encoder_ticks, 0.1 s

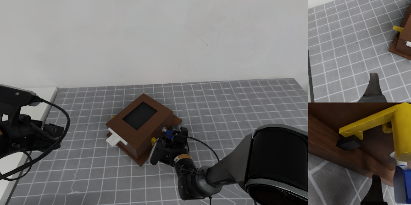R joints 63 126 -47 59 -61 -79, 334 -9 48, 91 15 -40, 42 -36 83, 51. L joints -1 48 -44 -2 51 15, 228 293 266, 65 -5 -76, -25 -96 -15, 45. Camera 11 38 597, 66 2 -75, 0 -100 -3
2760,3485,1508,2716,1359,1152,51,2038,2595,1542,2020,2630,2222,45

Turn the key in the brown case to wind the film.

2712,3423,1530,2650,1486,1243,51,2038,2595,1542,2020,2630,2222,45
